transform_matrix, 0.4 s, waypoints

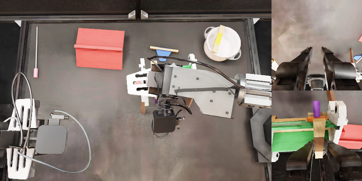R 143 -50 179, 26 2 -96, -8 100 0, 16. L -3 200 212, 0 -31 -95, 100 0 0, 15. Camera 4 -1 705, 20 1 -98, -1 -100 -1
right matrix: -0.962 -0.075 0.263 0.143 -0.073 0.997 0.019 -0.050 -0.263 -0.001 -0.965 0.179; gripper: 0.016
left matrix: 0.003 1.000 -0.001 -0.003 0.951 -0.003 -0.309 0.200 -0.309 0.000 -0.951 0.212; gripper: 0.015

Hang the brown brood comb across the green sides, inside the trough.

right matrix: -0.962 -0.076 0.262 0.142 -0.074 0.997 0.015 -0.051 -0.263 -0.005 -0.965 0.177; gripper: 0.029
left matrix: 0.003 1.000 -0.001 -0.003 0.951 -0.003 -0.308 0.200 -0.308 0.000 -0.951 0.212; gripper: 0.016
